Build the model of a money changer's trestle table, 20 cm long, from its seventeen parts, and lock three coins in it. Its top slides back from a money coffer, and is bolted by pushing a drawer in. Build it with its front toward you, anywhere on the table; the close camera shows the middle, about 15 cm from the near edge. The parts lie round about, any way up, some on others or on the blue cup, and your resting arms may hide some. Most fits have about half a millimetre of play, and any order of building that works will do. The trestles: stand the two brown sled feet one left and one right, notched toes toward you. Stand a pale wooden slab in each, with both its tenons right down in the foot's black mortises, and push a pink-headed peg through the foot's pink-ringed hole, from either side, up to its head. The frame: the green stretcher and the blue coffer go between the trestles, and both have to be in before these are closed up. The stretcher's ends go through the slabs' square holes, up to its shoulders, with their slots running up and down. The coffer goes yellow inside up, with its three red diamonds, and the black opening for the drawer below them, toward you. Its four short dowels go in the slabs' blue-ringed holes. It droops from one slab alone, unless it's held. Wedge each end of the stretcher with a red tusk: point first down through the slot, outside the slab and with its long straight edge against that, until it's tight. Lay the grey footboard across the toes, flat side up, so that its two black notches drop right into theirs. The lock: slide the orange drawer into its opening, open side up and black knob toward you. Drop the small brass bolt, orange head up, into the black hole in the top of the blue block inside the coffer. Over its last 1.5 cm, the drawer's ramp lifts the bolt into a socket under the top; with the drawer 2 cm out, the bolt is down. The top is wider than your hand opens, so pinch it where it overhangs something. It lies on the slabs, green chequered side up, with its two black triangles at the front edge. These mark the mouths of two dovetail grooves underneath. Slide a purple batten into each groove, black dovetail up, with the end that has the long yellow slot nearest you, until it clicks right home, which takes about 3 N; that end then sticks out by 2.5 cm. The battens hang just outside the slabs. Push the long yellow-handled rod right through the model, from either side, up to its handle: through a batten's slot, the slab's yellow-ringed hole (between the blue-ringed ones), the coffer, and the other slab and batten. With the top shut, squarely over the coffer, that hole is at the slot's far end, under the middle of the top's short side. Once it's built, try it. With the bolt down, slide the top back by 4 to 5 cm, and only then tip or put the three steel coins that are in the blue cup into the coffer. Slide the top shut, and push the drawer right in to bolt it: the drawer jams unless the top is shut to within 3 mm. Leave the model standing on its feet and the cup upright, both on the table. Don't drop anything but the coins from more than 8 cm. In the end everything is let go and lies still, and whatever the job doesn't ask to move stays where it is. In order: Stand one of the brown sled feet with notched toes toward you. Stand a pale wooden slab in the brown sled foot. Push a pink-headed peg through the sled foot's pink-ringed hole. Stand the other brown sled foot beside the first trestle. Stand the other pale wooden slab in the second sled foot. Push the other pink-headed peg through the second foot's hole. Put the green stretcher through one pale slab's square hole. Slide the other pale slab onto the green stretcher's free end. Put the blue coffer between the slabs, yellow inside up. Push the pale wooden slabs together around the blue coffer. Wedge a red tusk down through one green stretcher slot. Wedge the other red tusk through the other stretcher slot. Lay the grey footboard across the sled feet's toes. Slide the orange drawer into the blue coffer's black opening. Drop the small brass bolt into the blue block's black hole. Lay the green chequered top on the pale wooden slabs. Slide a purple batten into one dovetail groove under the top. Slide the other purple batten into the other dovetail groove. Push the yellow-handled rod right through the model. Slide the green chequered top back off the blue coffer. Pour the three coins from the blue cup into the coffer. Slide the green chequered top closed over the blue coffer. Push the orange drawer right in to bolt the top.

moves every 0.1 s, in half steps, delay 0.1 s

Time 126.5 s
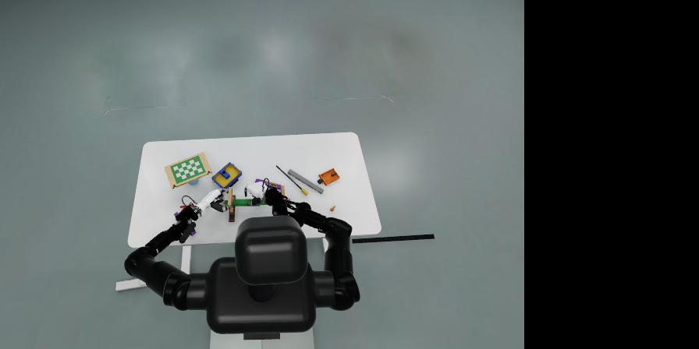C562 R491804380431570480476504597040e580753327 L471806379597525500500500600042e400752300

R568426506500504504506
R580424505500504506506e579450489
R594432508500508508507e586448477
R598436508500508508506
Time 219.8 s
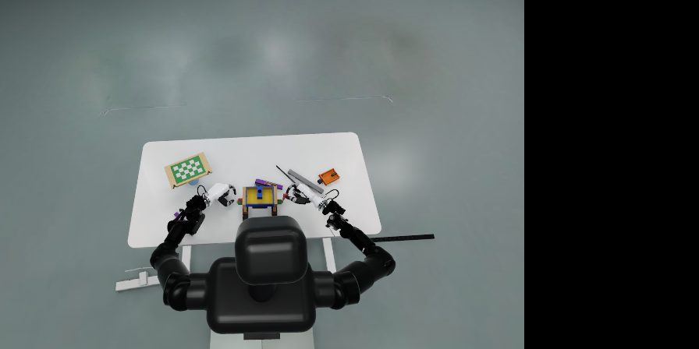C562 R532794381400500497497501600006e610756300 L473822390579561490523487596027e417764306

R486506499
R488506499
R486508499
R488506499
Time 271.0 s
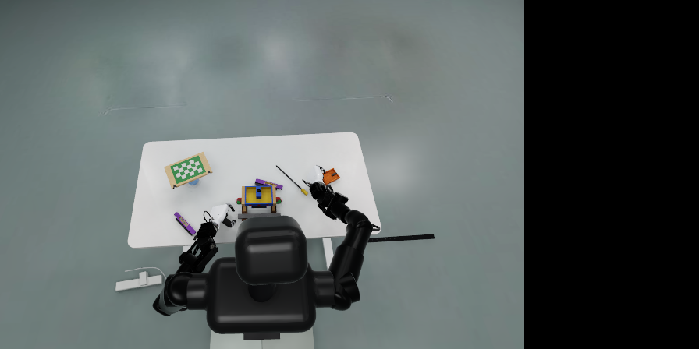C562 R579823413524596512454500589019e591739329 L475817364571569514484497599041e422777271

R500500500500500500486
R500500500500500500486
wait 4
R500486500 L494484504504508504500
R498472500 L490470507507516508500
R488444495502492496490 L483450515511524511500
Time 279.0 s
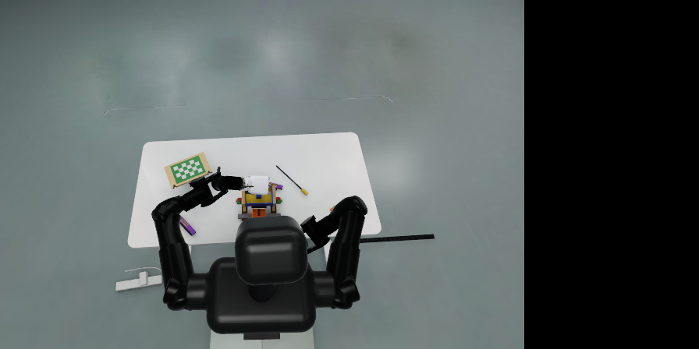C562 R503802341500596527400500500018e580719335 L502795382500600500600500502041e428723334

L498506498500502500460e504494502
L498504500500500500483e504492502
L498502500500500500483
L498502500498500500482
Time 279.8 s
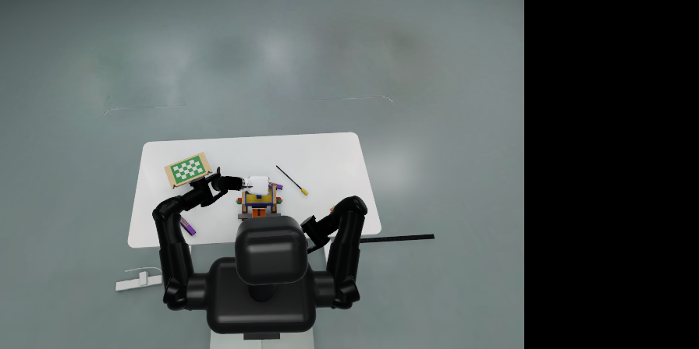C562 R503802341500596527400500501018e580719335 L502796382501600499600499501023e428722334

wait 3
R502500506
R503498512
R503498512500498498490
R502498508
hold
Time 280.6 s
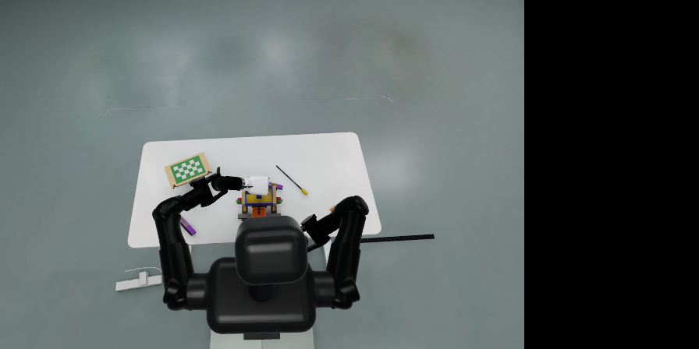C562 R503801343500596527400501500018e581718335 L502796382501600499600499501023e428722334

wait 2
R502502498
R504502498
R504502498
hold
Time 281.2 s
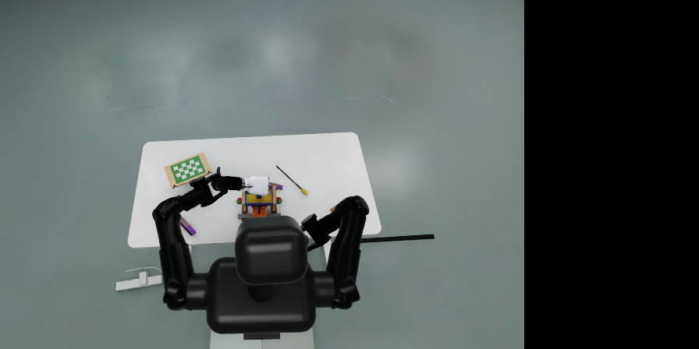C562 R504801343501596527400501500018e581717335 L502796382501600499600499501023e428722334

hold
hold
hold
hold
R498502498
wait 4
R502498500
R504498502
hold
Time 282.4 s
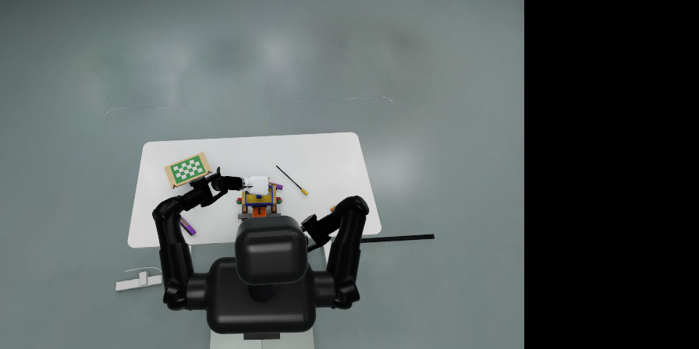C562 R504801342500596527400501500018e581718335 L502796382501600499600499501023e428722334

R502502502
R500502502
R498502502
R496500502e486492503
R496498502e486490503
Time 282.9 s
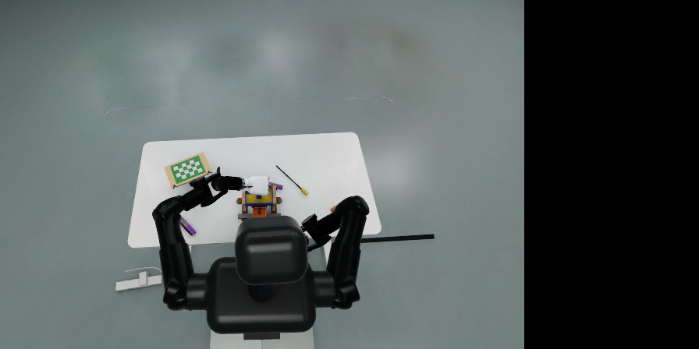C562 R504802343501596526400501500018e581717335 L502796382501600499600499501023e428722334

R498494504
R500496504
R504498502
R506500502
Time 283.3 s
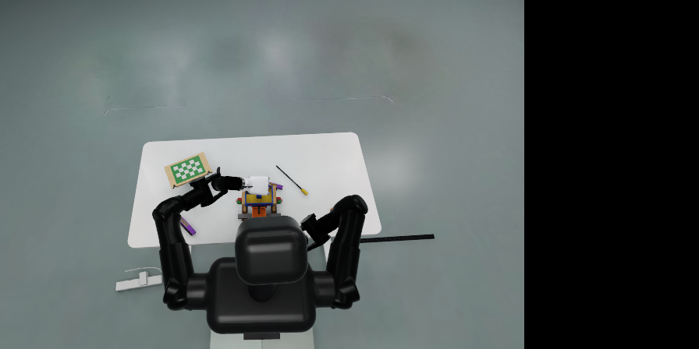C562 R503801343500596527400501500018e579716335 L502796382501600499600499501023e428722334

R504502502
R502502502
R500504504
R498504504
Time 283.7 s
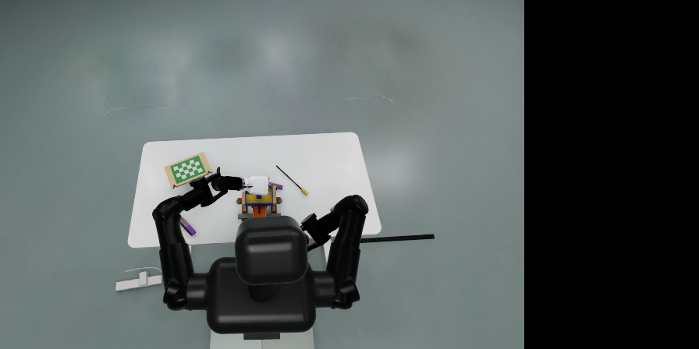C562 R504801344500596527400501500018e580716335 L502796382501600499600499501023e428722334

R496500502
R496498500
R498496502
R502496502
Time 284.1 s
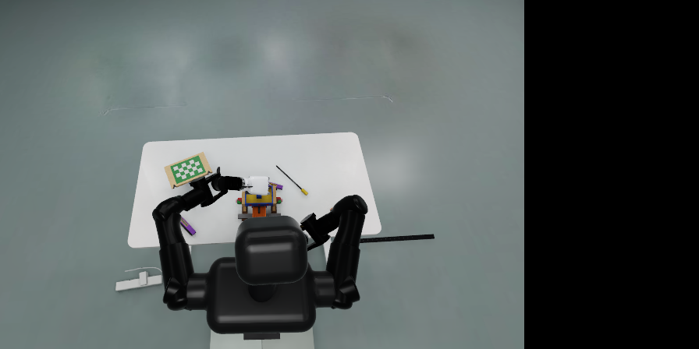C562 R503802344501596527400501500018e579716335 L502796382501600499600499501023e428722334

R502498502
R502500502
R502500504
R502500508
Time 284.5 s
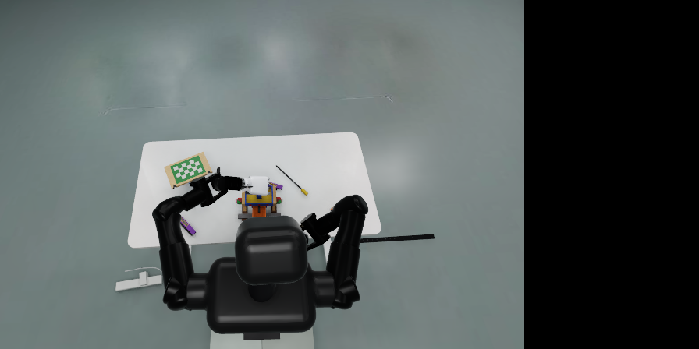C562 R503801344500596527400501499018e580716335 L502796382501600499600499501023e428722334

R501500510
R501498510
R502498508
R502500506e492492502
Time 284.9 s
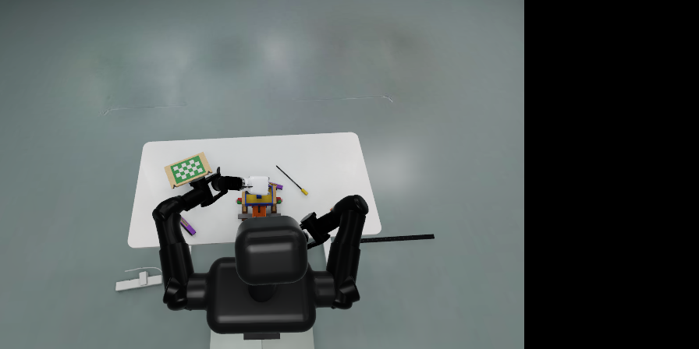C562 R503801345501596527400501500018e580715335 L502796382501600499600499501023e428722334

Re492492502
hold
hold
R500498506
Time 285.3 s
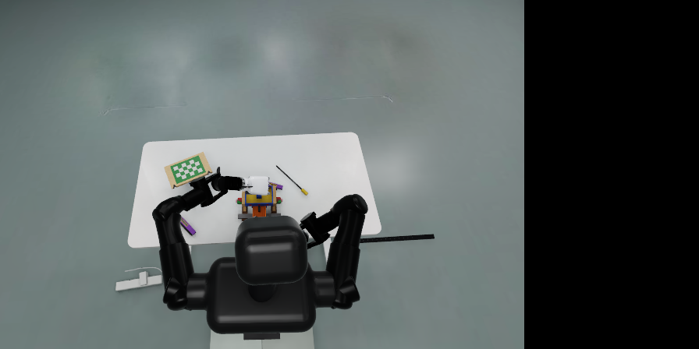C562 R503801345500596527400501499018e579714335 L502796382501600499600499501023e428722334

R499500510
R501500514
R501500516
R501500518
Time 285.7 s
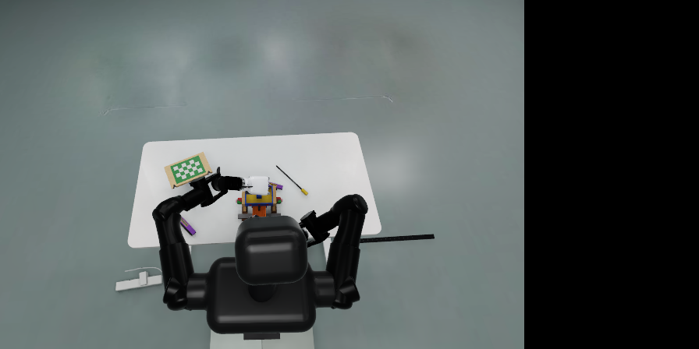C562 R503801348500596527400501500018e579714335 L502796382501600499600499501023e428722334

R501500518
R501500518
R501500518
R501500518e488486501
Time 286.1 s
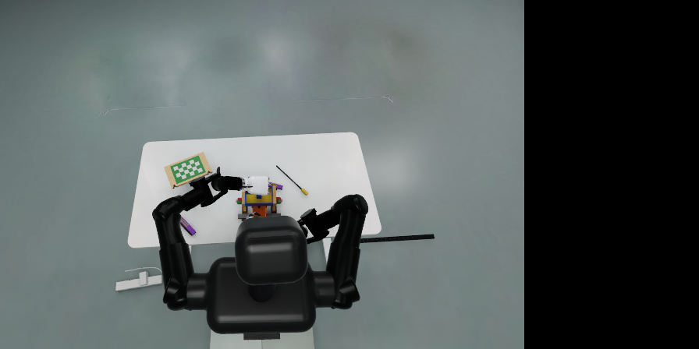C562 R503802351500596527400501499018e579713335 L502796382501600499600499501023e428722334

R501500518e486486501
R501500518
R501500516
R499500510
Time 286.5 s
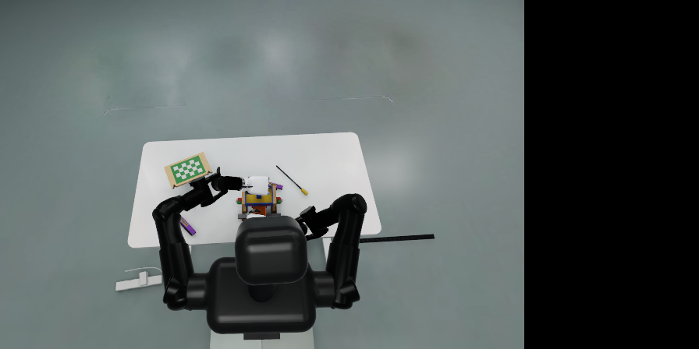C562 R503802354500596527400501500018e577711335 L502796382501600499600499501023e428722334

R499500512
R501500514
R501500512e486488501
R501500512e484488501
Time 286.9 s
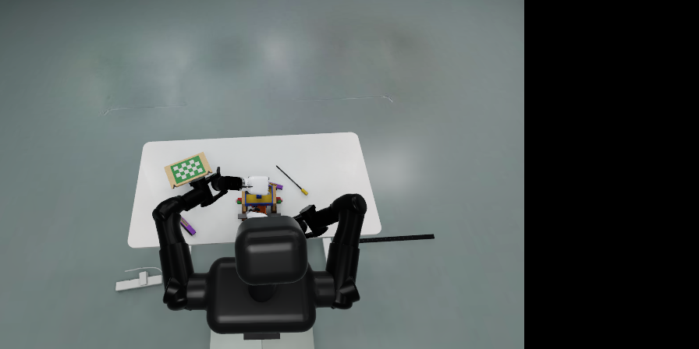C562 R503802356500597526400500499018e577711335 L502796383501600499600499501023e428722334

R501500514
R501500510
R502500508
R502500506
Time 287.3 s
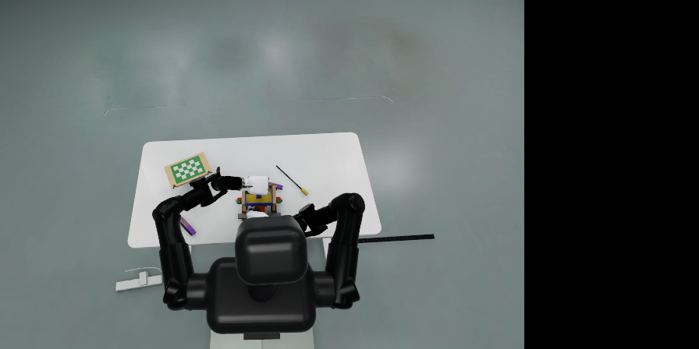C562 R503802357500596526400500499018e575710335 L502796383501600499600499502023e428722334

R502500506
R502498506
R502498506
R502500506
R502500506
R502500506
R502498506
R502498506
R502500506
R502500506
R502500508504500500490
R503502508508500500490
R503500508502498500490
R503498508496498500490
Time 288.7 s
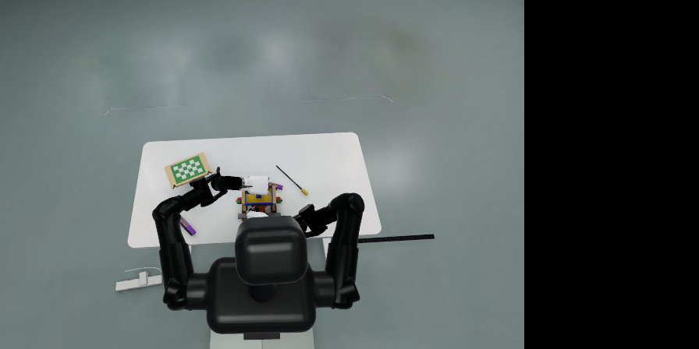C562 R503802357499596528400500498018e575710335 L502796383501600499600499502023e428722334

R503496510494502500490
R500496508492506500490e486484499
R500498506496508498490e482488501
R498500506504508498490
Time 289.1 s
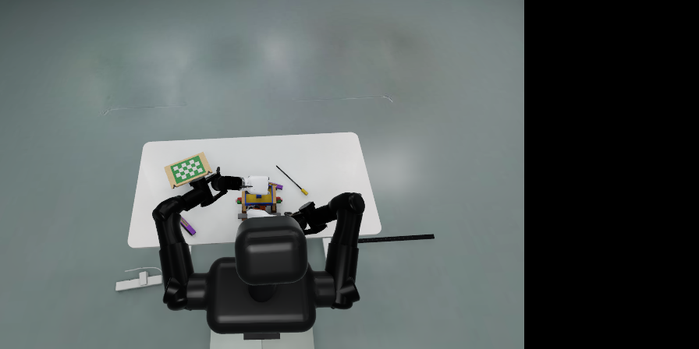C562 R503802357501597523400500500018e574708335 L502796383501600499600499502023e428722334

R500500506508506500490
R500502504510502501490
R500500504504498500490
R502498504498496500490
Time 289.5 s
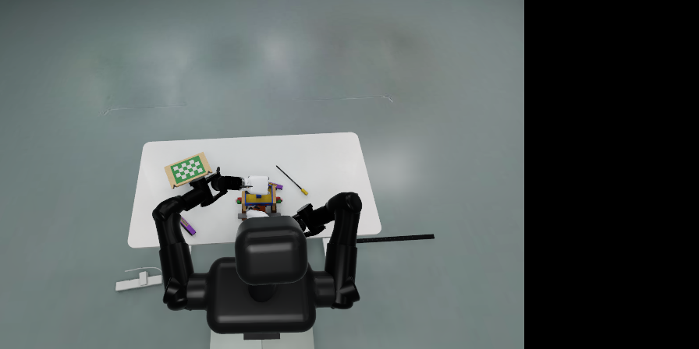C562 R503802358501596527400500502018e573709335 L502796383501600500600499502023e428722334

R502498504
R502498504 L502502496
L502502496
hold
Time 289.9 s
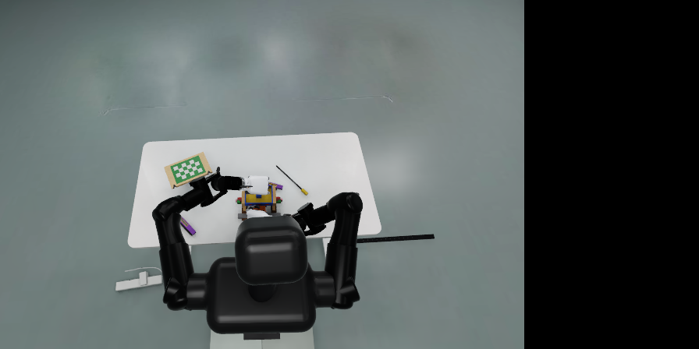C562 R503802358501597526400501501018e573708335 L502796383501600500600499502023e428722334

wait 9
L500500498
R500498500 L500498500
R500500500500500500526
R500500500500500500526
R500500498500500500516
R498502494500500500505
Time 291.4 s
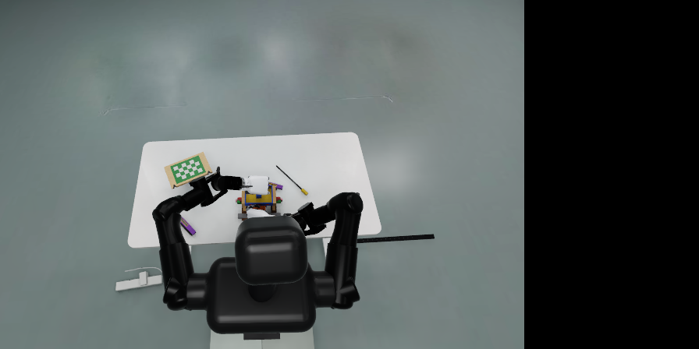C562 R503801359501596527400501501033e573708335 L502796383501600499600499502023e428722334

R498502494
R498504492
R499504490
R499504490 L500500500502500500526
R499504490 L500500500502500500526
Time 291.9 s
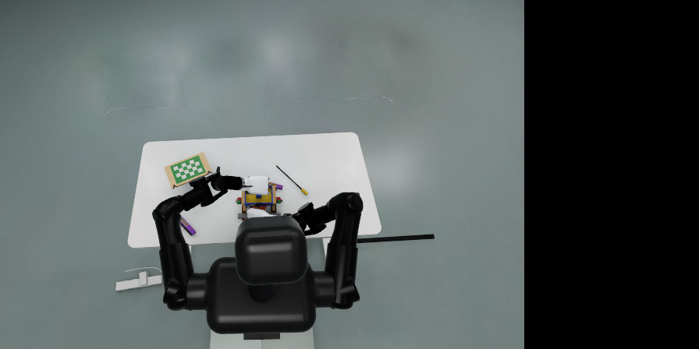C562 R503801359501596527400500501033e573708335 L502796383500600499600500501023e428722334

R498504492 L500500500500500500518
R498504492 L500496504500498500505
R498504494 L502496504
R498504494 L504494504
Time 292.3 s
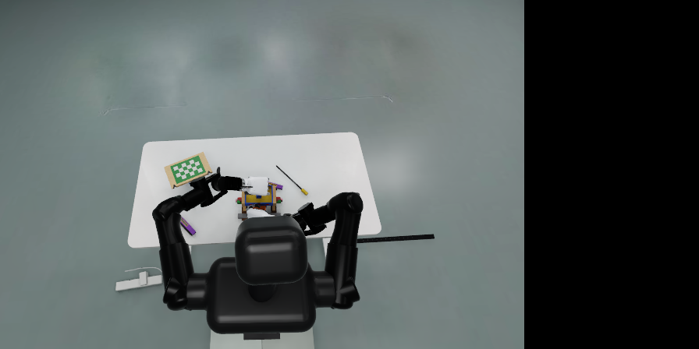C562 R503801359501596527400500501033e573708335 L502796382499600499600501501037e428722334

R498504494 L504494502
R498502494 L504496502
R498502494 L502496502
R498502494 L502496504
R498502494 L502496502
R498502496 L502496502
R500502496 L504496502
R500502496 L502496504
R498502496 L502496504
R498502496 L502496504
R500502496 L502496502
R500502496 L502496502
R500502496 L502496502
R500502496 L502496502
R500496496 L504490502
R500488496 L506486502
R508472498498502500500 L504472502
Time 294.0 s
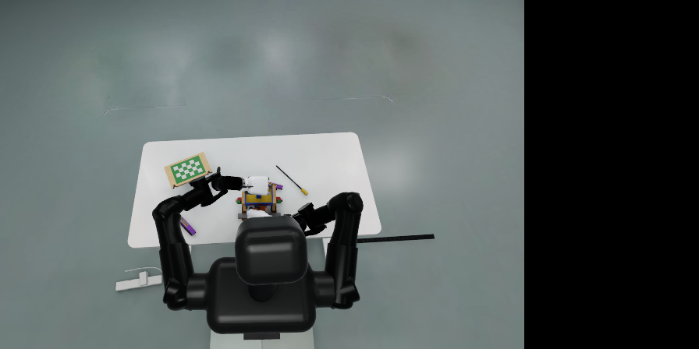C562 R503801358501596526400501501033e575707334 L502795383499600499600501502037e428721334

R514462499498504500500 L502460500
R540468508498510502506 L484460499500494498500
R561480514496516504506 L468468496500488498500
R559490514496516504505 L466478498498488498500
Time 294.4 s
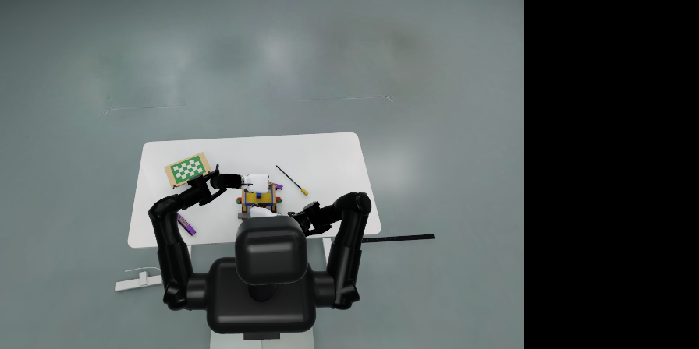C562 R511795359501597524400500507035e580703331 L500789382500600499600500506037e424717333

R557494512496516504506 L454486495498484498500e461476482
R565496514496516504505 L438494492498476498500e450478473
R569496516496518502500 L432494492496474498500
R571500514496518502505 L430494492496474498500
